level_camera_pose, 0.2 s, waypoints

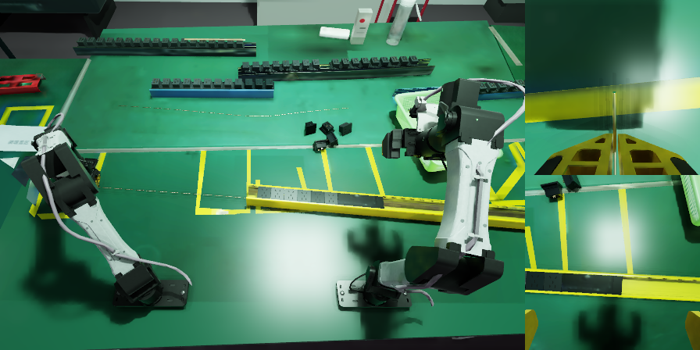R 370 593 463, 3 88 48, 100 -1 -4, 94. L -561 882 530, 0 100 0, 7 0 100, 2. Camera 907, 1 84 55, 100 -1 0
R592648366503588548600499496094 L360721383500600500507500600002

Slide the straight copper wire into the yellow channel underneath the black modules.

L372722381500600498507502600000
